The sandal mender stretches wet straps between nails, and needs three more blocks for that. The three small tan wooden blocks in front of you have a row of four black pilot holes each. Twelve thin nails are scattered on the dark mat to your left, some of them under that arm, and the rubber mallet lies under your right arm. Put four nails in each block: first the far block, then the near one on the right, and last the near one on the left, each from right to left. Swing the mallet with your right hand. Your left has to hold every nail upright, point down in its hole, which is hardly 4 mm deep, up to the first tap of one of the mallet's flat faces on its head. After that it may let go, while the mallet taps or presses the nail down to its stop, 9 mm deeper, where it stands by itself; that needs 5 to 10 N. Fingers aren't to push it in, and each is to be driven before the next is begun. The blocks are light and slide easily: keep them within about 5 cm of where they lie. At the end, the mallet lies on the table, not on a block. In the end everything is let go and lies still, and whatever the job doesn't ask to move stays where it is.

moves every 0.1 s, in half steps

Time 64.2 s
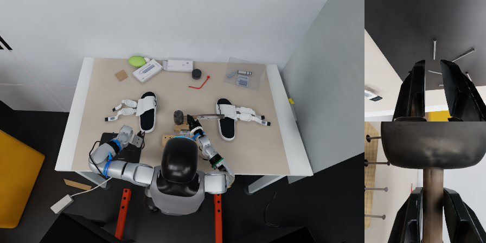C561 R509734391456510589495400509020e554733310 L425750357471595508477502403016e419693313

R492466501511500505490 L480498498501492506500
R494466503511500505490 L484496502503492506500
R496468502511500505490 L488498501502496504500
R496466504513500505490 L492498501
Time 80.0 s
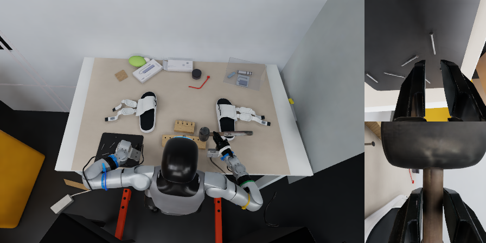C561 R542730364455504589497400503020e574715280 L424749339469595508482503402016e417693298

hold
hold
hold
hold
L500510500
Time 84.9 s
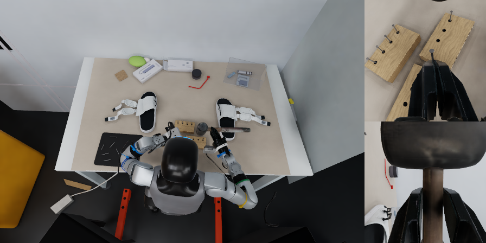C561 R538722367456485589506401486020e571721282 L503735359570556544544515412001e441726327

L625544525513492469500
L620540516513496467500
L586530515511498475500
L560518512510502479500
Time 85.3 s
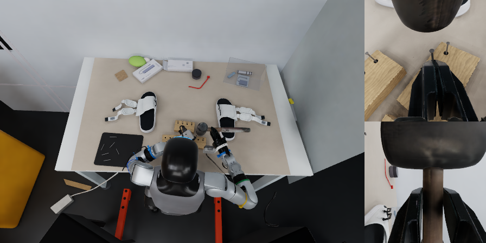C561 R538722367456485589506401486020e571721282 L520743363576542550551511415001e449732324

L531510507507504487500
L518508500505504491500
L512500497506504495500
L510492497504504498500
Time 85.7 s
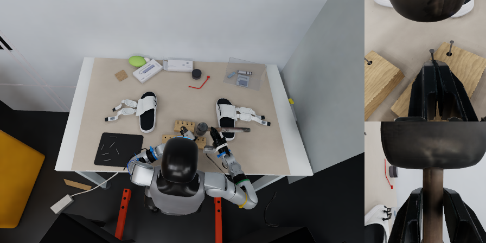C561 R538722367456485589506401486020e571721282 L522747364577539551551511415001e449733323

L510488495
L510488495
L510486495504504496500
L510486495504504496500
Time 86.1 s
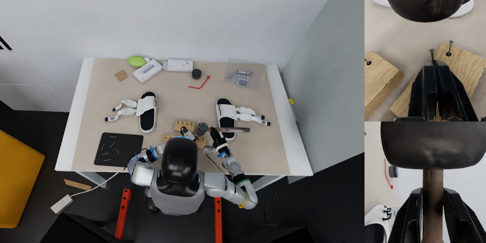C561 R538722367456485589506401486020e571721282 L522747364577539551551511415001e449733323

L508486497
L504492500
L504494500
hold
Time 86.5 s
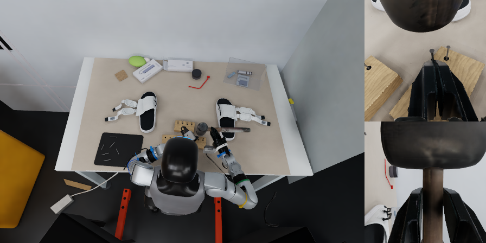C561 R538722367456485589506401486020e571721282 L523745364578537550550511414001e449733324

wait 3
R500504502498500498490 L500504498
R500506502 L502508498
R500510502496500496490 L502512498
R500510502496500496490 L500516498
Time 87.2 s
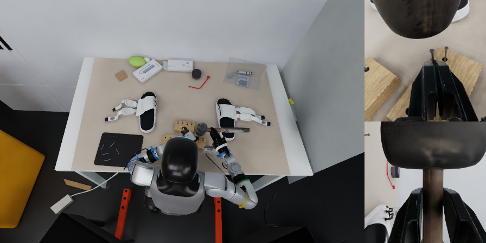C561 R538723367456487589505401488020e571721282 L524746363578537550550512414001e450733323

R502510504494500497490 L498516500
R502510504494500497490 L498514500
R502506504 L498512500
R502502504 L498512500
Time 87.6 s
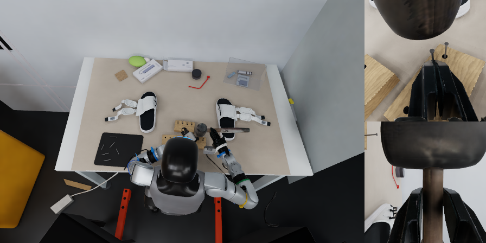C561 R537724367455490589503400491020e572720283 L524747363578536550550512414001e450733323

L498508500
L498506500
L498506498
L498506498
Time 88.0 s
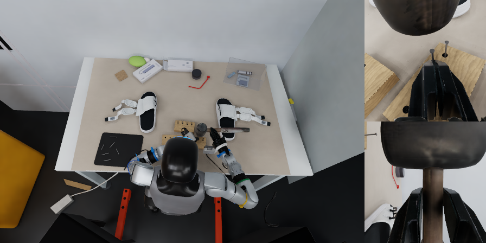C561 R538724367455490589503400491020e572720283 L524748363578537550550512414001e449733323

L498504498
hold
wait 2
R500510500496500498490
R500520500489500495490
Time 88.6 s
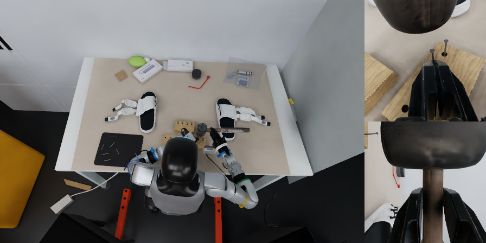C561 R538725367456492589503400492020e572720283 L524748363578537550550511414001e449733322

R500532500483500492490
R500536500479500490490
R498540500477500490490
R500542498475500489490
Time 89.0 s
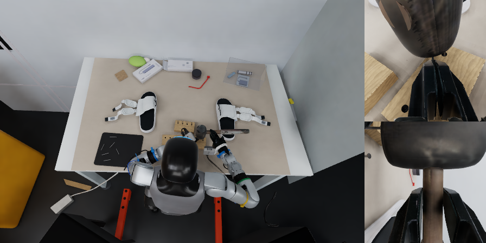C561 R538731368456506590497400505020e572719283 L524748363578537550550511414001e449733322

R498528496483498494490
R498518496489498495490
R500516496492500497490
R500516496494500497490
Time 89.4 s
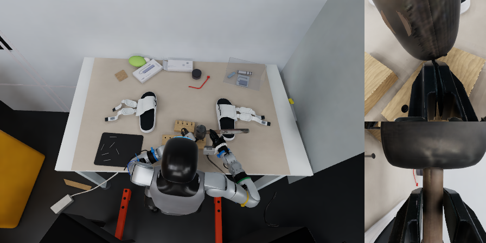C561 R538732368456508589496400507020e573719284 L524748363578537550550511414001e449733322

R500516496494500497490
R500516496494500497490
R500514496494500499490
R500512496
R500512496
R502510498
R502510498
R502506498 L502496502
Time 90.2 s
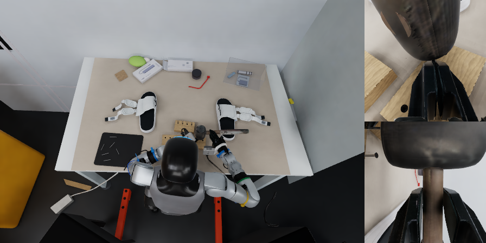C561 R538733368456510589496400509020e573719284 L523749363578538550550511414001e449733322

R502506498 L502496502
R502504498 L502496502
L502496502
L502496502
L500496502
L500496502500500500516
L500496502500500500516
L500498502500500500512
R498496500
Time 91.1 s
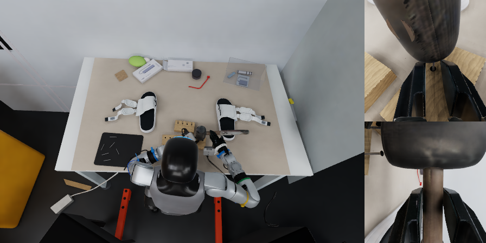C561 R538734368456511589495401510020e573719284 L524749363578538549549511414015e449733322

hold
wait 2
R498500500 L479492492500504498500
R498504500498500498490 L456484482500508498500
R500514498491500495490 L415464471500518502500
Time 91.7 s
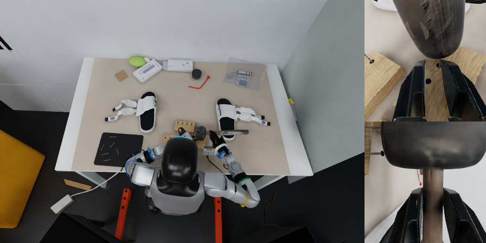C561 R538734368456511589495401510020e573719284 L520746363579535550549512414016e446732322

R500524498485500493490 L385460462499526508500
R502532496483500492490 L364450464501528514500
R503540494479500492490 L366446468501530514500
R505534493483502494490 L363450476506530519500
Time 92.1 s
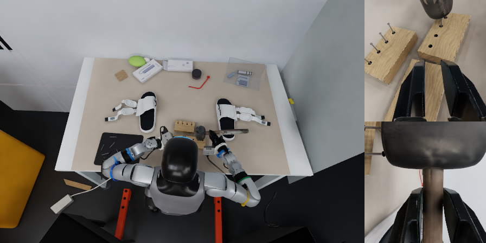C561 R538734368456515588492401512020e573718284 L494739357582544536532517407016e424713313

R505532491483502496490 L362454484508530523500
R505532491485502495490 L358462491513530529500
R503530492485502495490 L359464498517530530500
R503514494496500500490 L352472503524532538500
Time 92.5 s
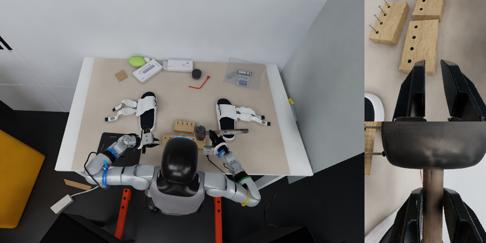C561 R538734368456516588492401513020e573718284 L470734353579557522511523403016e417695302

R502498498505500506490 L340484505529534549500
R500480500515500510490 L331506499528536561500
R498464502524500514490 L328524490523536570500
R498458502525500511490 L340540484520536574500
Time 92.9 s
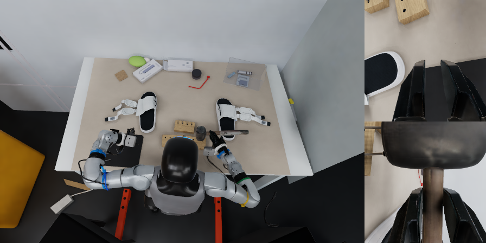C561 R538734367456511589495401510020e573719283 L445734352562577517477539411016e417696298

R498454504525500511490 L351548481518536577500
R498456504521502510490 L373552479518536577500
R498458504519502508490 L387554479516534577500
R494464501515502507490 L410550481516532579500
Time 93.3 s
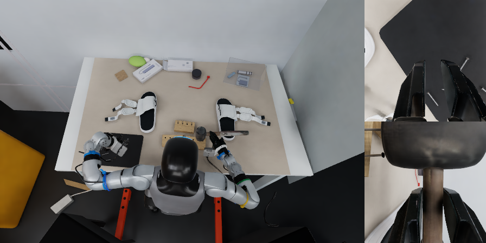C561 R538734366456508589496400507020e572719282 L427742349529594519441533426016e417699297

R490466497513500505490 L422544486516532581500
R487468493510500503490 L443534490514528573500
R487470491508500503490 L455526495511524567500
R490468497511500505490 L470516497507516550500
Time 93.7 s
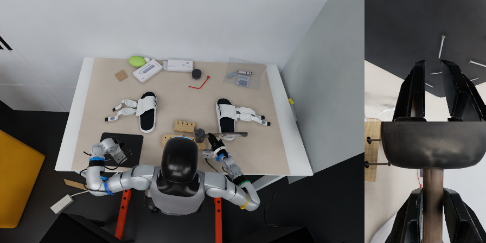C561 R536734364455510589496401510020e572718280 L420748348495596526419511443016e418705293

R492468503513500505490 L476510498506510538500
R497468506515500505490 L481506496502502522500
R497468506515502505490 L485504493499498512500
R497468506513502507490 L487504493496494504500
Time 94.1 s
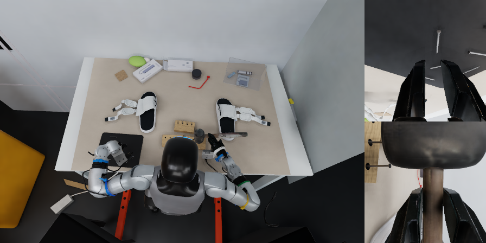C561 R536734363455511589495401509020e572718280 L420749348486594530415504448016e419707292

R497468508513502507490 L487504493496494502500
R499474506511500505490 L487504491496494502500
R501482506508500503490 L487504491496494502500
R500490502 L489502495496494502500
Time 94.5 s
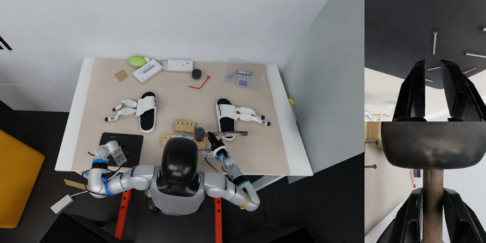C561 R535730364456505589497400504020e572719280 L419749348485595529416503446016e419707292

R500494502 L492500499
L496502496
hold
hold
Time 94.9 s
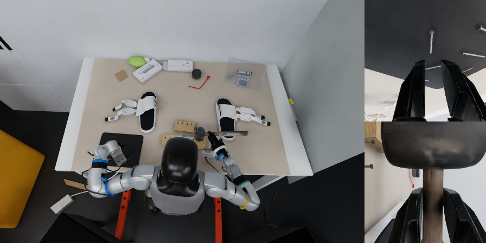C561 R536730364456505589497400504020e572719280 L418749347484595528416502445016e419707292

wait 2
L502510500
L502518500
L500528500
L500530500
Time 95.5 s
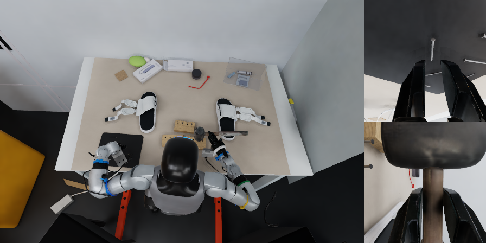C561 R536730364456504589497400504020e572719280 L418752347484595528416502445016e419708292

L498528500
L498524500
L498518502
L498514502
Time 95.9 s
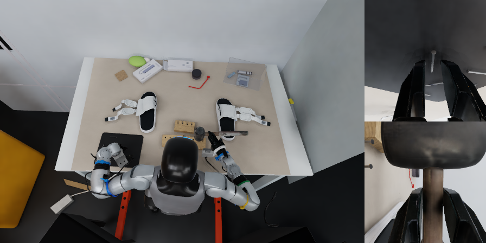C561 R536730364456504589497400504020e572719280 L418756347484595528416502445016e420710292

L498508502
L500506498
L500506496
L500506496
L500506496
L500506496
L500506496
L502506496
L500506496
L500506496
L500506496
L502504496
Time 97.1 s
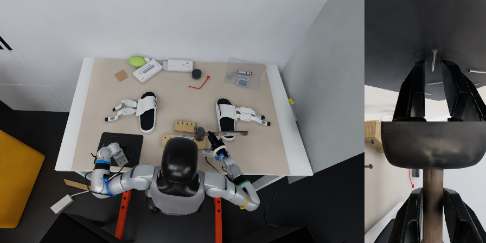C561 R536730364456504589497400504020e572719281 L418756348483594529416502445016e420711292

L502504496
R500496500502500502490 L502504496500500500484
R498490500 L502506496500500500484
R496478502509500505490 L502504496500500500494
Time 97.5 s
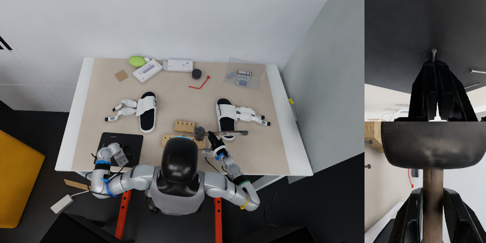C561 R535729364455503589498400503020e572719281 L418756348484594530416503445001e420711292

R494468503515500509490 L500504496
R491468507521500510490 L502494496497496492500
R487468507523500512490 L504486496498494484500
R483478510519500508490 L516466496499486468500
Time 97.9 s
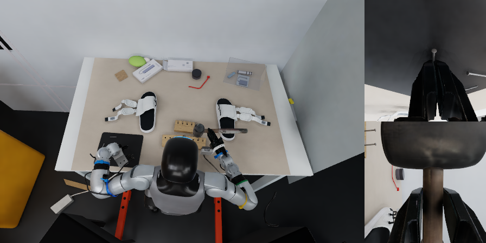C561 R534722366456489589505401490020e571721282 L419756347488595527418506443001e420709292

R483492510513500505490 L526446503502482458500
R485498508506500501490 L561428510500474440500
R490504505 L590422515499468428500
R494506503 L627426519496466422500
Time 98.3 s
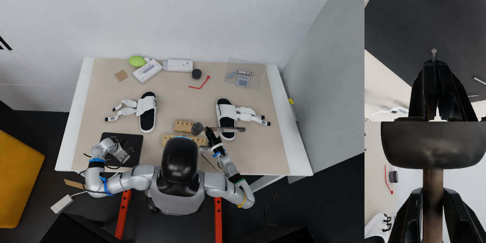C561 R532721367456485588506401486020e569724283 L428745348515596525434529430001e418704292

R496504500 L649432519492466422500
R498504500 L663446517486468427500
R498504498 L664460515483468431500
R498504498 L666474515481470436500
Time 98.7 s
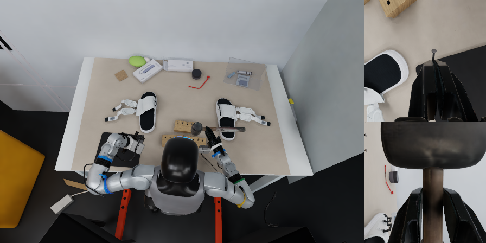C561 R531721367456485588506401486020e569724283 L454736352549583527466546418001e418703296

R498504500 L664484513478470440500
L658496512474470444500
L650508509469470449500
L648524509465468449500e540560592
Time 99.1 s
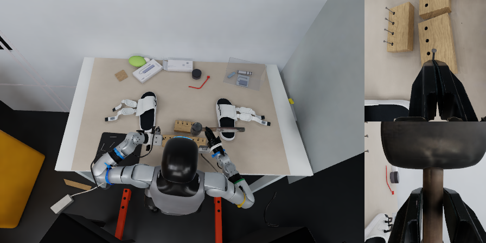C561 R531722367456485588506401487020e569724283 L482732357571563530497546411001e421709309

L648534509461466450500e565592588
L644546509455462450500
L638550516455458450500
L607546523462458460500
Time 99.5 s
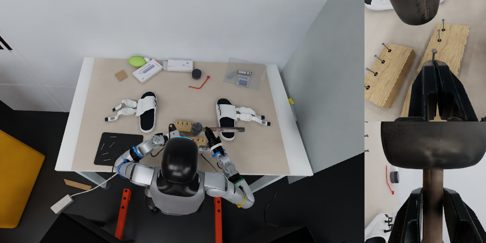C561 R531722367456486588506401487020e569724283 L508739360582544535531517406001e436727320

L581536526470460467500
L548522521481470476500
L532514515486478483500
L515510510497490490500
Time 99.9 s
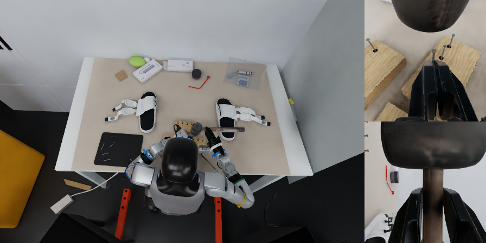C561 R531722367456485588506401487020e569724284 L515745363581539544548499412001e447735317

L509510505502496496500
L504502502
L506494499
L508490499
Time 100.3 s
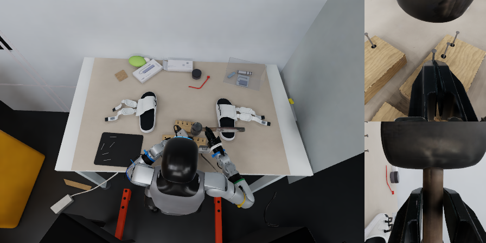C561 R531722367456485588506401487020e569724284 L516747363580539546550498414001e448736316

L508490499
L508490497
L508488497
L506488499
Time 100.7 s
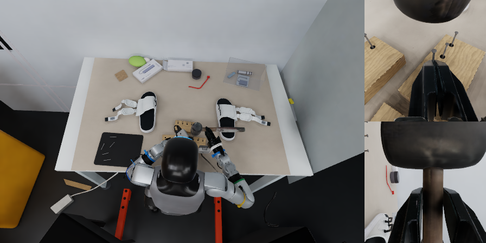C561 R531722367456485588506401487020e569724284 L516747363580538545550498413001e448736316

L504490500
L502494500
hold
hold
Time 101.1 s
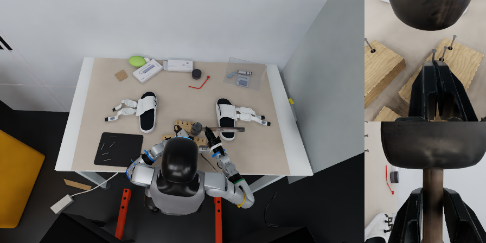C561 R531722367456485588506401487020e569724284 L517746363581537545549499413001e448736316

hold
R500502500 L500502502
R500506500498500498490 L500506502
R498508500496500498490 L500510502
R498510500494500497490 L500514500
R498512502494500497490 L498514500
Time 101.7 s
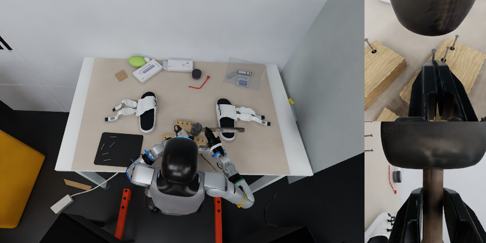C561 R531723367456488589505401489020e569724284 L517746364581537546550500413001e448736316

R498510500494500497490 L498514498
R498506500 L498512498
L498512498
L498510498
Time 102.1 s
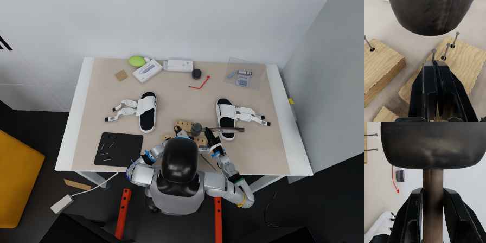C561 R531724367456490589504400491020e569724284 L517747364581536546550500413001e448736316

L498508498
L498508498
L498506498
L498506498
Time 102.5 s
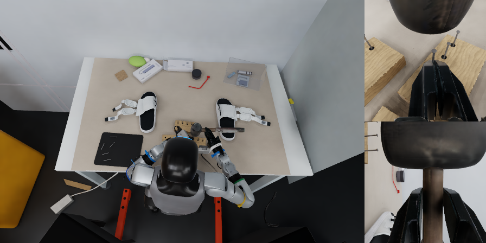C561 R531724367456490589503400491020e569724284 L517748364581537546550499413001e448736315

L498504498
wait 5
R500504500
R500512500494500497490
R500518500489500495490
R502530502483500492490
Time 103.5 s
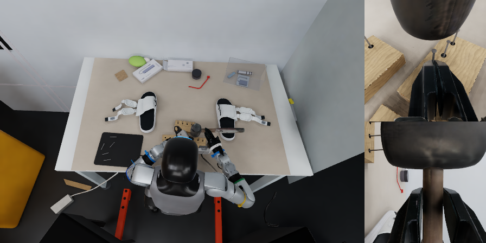C561 R531726367455495589501400495020e570724284 L517748363581537546550499413001e448736315

R500534500481500492490
R500542500477500490490
R502544500475502491490
R502528500483500494490
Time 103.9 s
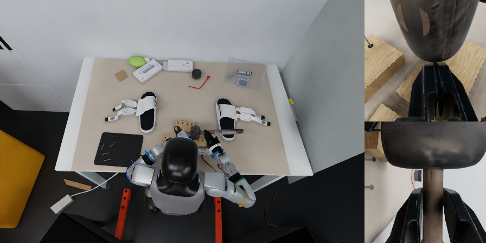C561 R531732367455507589496400506020e570723284 L517749363581537546550499413001e448736315

R502518500490500497490
R502518498492500497490
R504516498492502497490
R504516498492502497490
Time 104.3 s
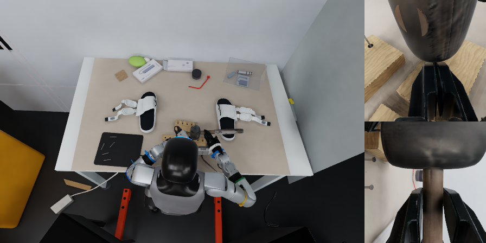C561 R530732368455508589495400507020e570723285 L517749363581537546550499413001e448736315

R502516498494500497490
R502516498494500499490
R504514498494502499490
R504514500
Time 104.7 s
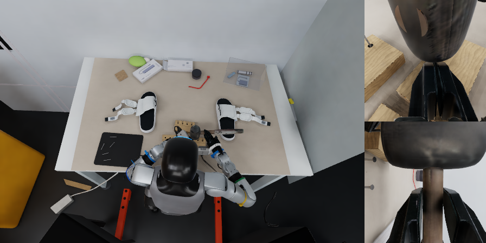C561 R530732368455508589496400507020e570723285 L517749363581538546550499413001e448736315

R504512500
R502510498
R502508498
R502508498
R502508500
R502506500
R502506500
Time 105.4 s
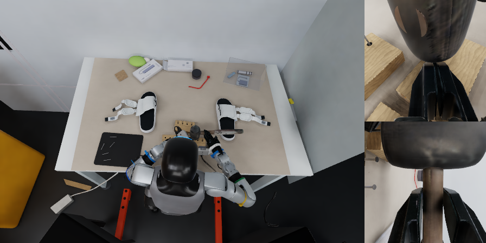C561 R530732368455509589496400508020e570723285 L516749363581538545549499413001e448736315

R500504498
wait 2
L502498500502500498516
L502498500500500498516
L500500500500500500512
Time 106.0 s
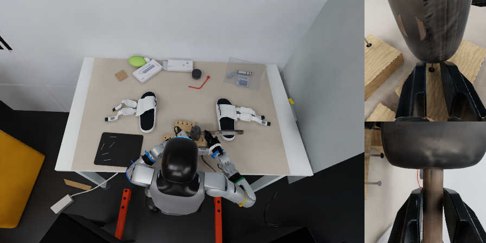C561 R531734368457511590495401510020e570723284 L517749363581537545549499413015e448736315

R498496500 L500502502
R498496500
R498496500
R498496500
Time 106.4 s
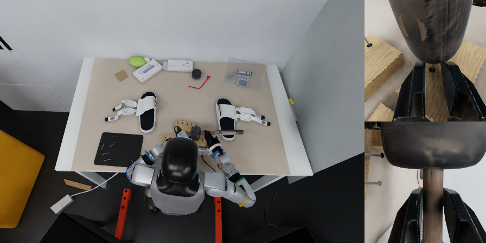C561 R531734368457511589495401510020e570723284 L517749363581538545549499413016e447735315

R498500498 L479496494501508510500
R498502498498498498490 L463492488504516520500
R500512498491498495490 L418476486506526536500
R502522498487500493490 L388466485503530548500
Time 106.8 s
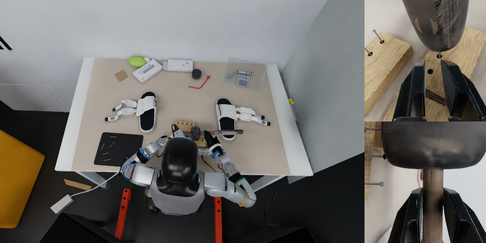C561 R531734367456512589494401511020e570722285 L507745363579547540540510409016e440729318

R504530496483500494490 L363460496503526552500
R505538493479502492490 L363456502501522546500
R505534493481502492490 L358460511500516542500
R505532493483502494490 L359458519502514540500
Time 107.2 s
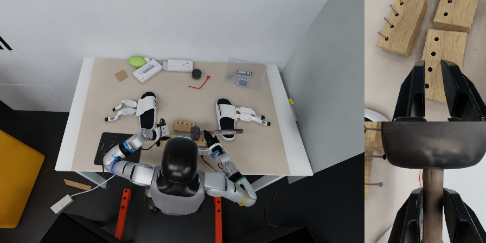C561 R531734368456515588492401512020e571722285 L483738364566569530521521405016e425711319

R505532493485502495490 L356466523500510540500
R505530493485502495490 L354468529502508540500
R504514496496502500490 L348476532504504542500
R502498500504500504490 L342482532504504542500
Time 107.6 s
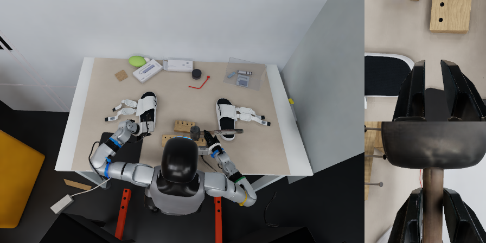C561 R531734368456515589492401512020e571722285 L459734367550583525509524403016e419697313

R502480500515500509490 L340490529503502546500
R500462502523500512490 L336498527499500550500
R500458504523502512490 L335516519496496555500
R501454506525502511490 L332532513490494559500
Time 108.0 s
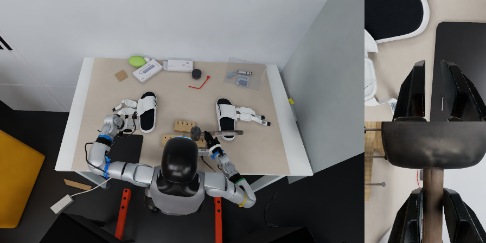C561 R531734367456510589496400509020e570723284 L434735371526594525499526403016e419693313

R498456504521500510490 L337552501481490566500
R496456504519500508490 L343566494475488573500
R494462501515500505490 L374570483469484572500
R489464495513500505490 L403560478469484566500
